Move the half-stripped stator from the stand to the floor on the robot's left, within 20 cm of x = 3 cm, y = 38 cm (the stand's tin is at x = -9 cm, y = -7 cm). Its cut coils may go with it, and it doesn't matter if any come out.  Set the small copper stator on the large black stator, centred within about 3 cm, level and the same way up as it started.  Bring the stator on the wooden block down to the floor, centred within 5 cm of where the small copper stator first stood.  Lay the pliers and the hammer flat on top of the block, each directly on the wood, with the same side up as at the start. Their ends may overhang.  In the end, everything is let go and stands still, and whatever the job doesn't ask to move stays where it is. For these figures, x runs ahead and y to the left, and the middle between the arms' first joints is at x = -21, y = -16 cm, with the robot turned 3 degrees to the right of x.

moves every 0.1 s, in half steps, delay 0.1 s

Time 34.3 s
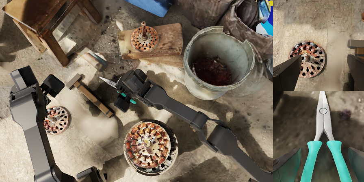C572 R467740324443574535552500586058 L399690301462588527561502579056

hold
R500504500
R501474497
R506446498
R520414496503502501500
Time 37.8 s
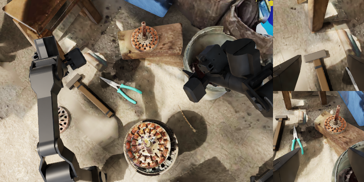C572 R529655313444562555570500571057 L422687337478583550590498543056

L747502660523586505500
L754506622523580505500
L734512580520568504500
L687512547518552503500
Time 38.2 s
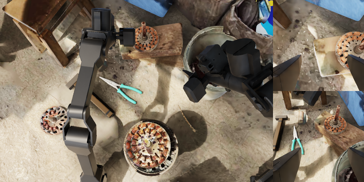C572 R529655313444562555570500571057 L471689367511574566599499485056

L614510522511532501500
L545502509504512501500
L505500503
hold
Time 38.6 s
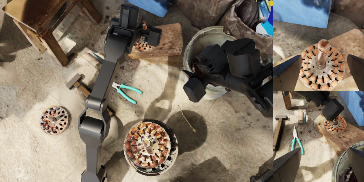C572 R529655313444562555570500571057 L491691372523570567594501466056

hold
hold
hold
L504508507
L508518512
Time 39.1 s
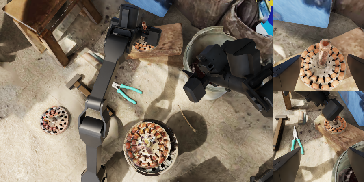C572 R529655313444562555570500571057 L491691372523570567594501466056

L507522517
L505524517
L507520517500500500494
L505520515502500499494
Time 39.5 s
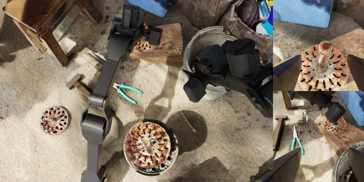C572 R529655313444562555570500571057 L493696375523571567594501466052

L505524515500500500493
L507524517
L507522515500500500490
L507520515
